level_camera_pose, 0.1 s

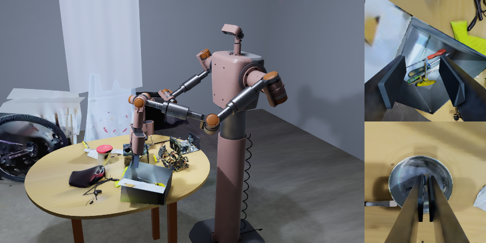R -245 850 1868, 0 100 0, -87 0 -49, 5. L -219 702 1362, -11 99 -4, -31 0 95, 40. Camera 872, 0 34 94, 100 0 0
R439712717500600500413500451005 L445676590489599496469500595040

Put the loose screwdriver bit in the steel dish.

R439713717500600500413500450000 L445676590489599496469500595041
